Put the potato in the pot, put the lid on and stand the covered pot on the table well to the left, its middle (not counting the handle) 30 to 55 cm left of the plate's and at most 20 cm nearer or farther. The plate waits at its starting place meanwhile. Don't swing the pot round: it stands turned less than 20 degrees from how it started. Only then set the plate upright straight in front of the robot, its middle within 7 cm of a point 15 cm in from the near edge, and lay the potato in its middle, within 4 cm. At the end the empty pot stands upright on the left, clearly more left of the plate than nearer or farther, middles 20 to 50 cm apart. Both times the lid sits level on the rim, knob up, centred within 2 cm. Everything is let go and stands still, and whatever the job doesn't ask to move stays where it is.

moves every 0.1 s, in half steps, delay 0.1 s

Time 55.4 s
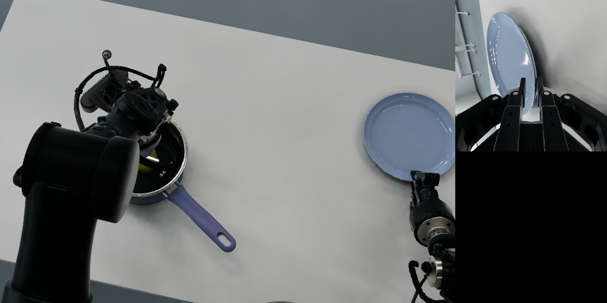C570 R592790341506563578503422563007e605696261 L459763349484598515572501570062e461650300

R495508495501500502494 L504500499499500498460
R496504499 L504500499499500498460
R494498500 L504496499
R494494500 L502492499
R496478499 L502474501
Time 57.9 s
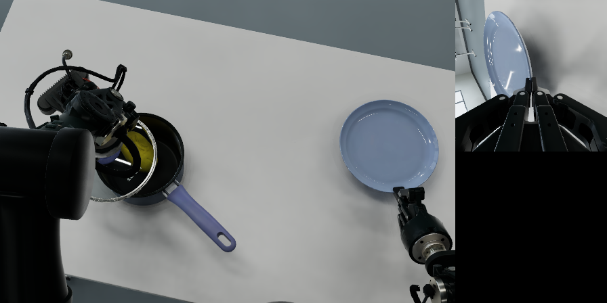C570 R581784332492563577493422562004e610691257 L444755343485598515571501570062e451639297

R458502468500480500497e512506482 L448500483
R453508457496478501497 L429500475
R471506470498486501497 L455500485
R470502473500486500497 L455500485
R458502466500480500497 L443500482
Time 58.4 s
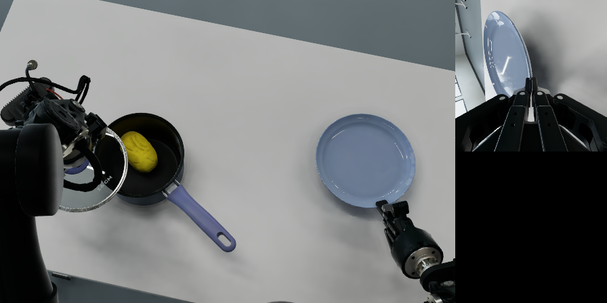C570 R572784325479562575482422560004e612691255 L431755339485598515572500569062e444637296

R450504460498478501497 L429500475
R468502473500486500497e507506488 L457500485
R463502470500484500497e507508486 L459506484
R454506458498478501497 L446512483
R449506456498476501497 L438516477
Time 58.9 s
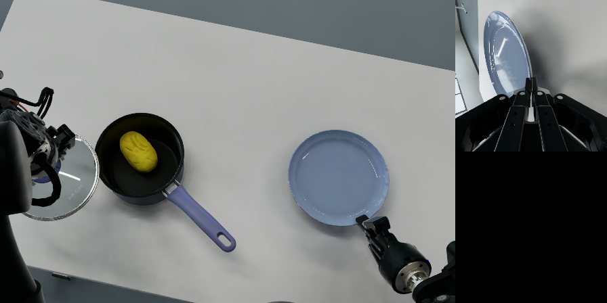C570 R560784316466562570472422555004e613692254 L417756334485598516572500569062e437638295

R447504458498476501497 L462540483
R441502456498474501497 L481562491
R446502459498476501497e498508499 L487564491
R453508463499480502497e497514497 L492566494
R462512467499484502497 L499568496
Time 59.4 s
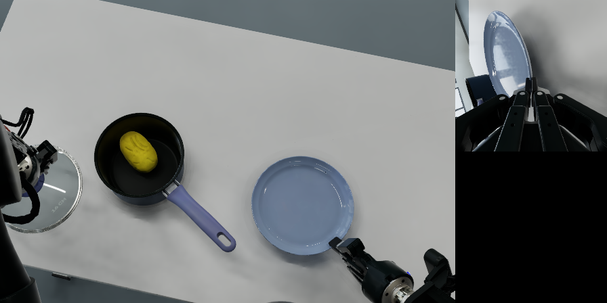C570 R548785306452562562461422549004e612692255 L410768333485598516571500570062e433646299

R465512470498484501497 L503562495
R469510477500486500497 L501550496
R482506488500492500497 L501530498
R490510492 L501524498
R492516492 L502526501
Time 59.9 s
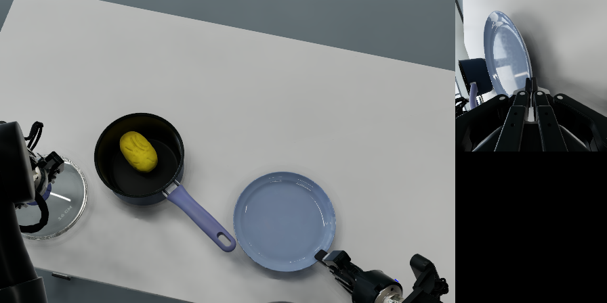C570 R543787302447562558457422545004e610694256 L410779332485598515571500570062e433656302

R491516490498496501497 L502526499
R492512492e500514492 L501522498
R492510494e501514489 L502518499
R497512495 L502518499
R498512494 L502516499
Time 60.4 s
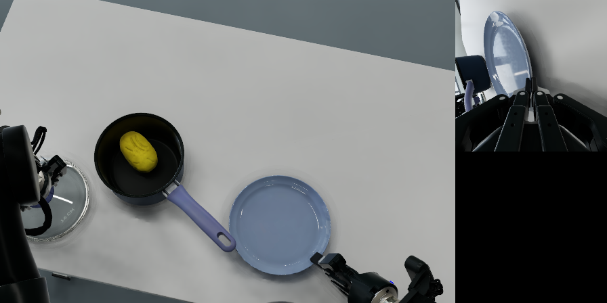C570 R542790301446563557456422545004e610697255 L410783332485598515572500570062e433661303

R495510495 L504514499
R495512495 L504514501
R495508497 L502510501
R495504497 L502506499
R495502495 L504504499
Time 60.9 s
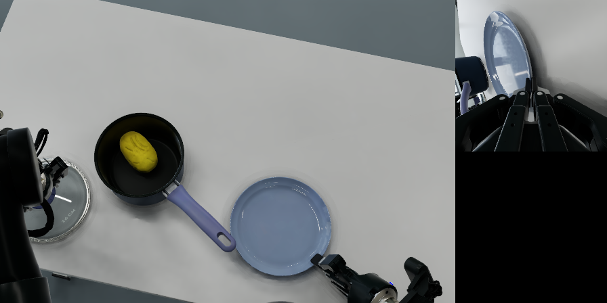C570 R542791301446563557456422545004e609698255 L410785332485598515572500570062e433663304

R497502495 L504504499
R497502495 L504504499
R497502497 L503504497
R497502497 L503502497
R497502497 L504502499
L504502499
L503502497
L503502497
R498498501500498500514 L504502499500500500521
R495492503500498500511 L504502499500500500521
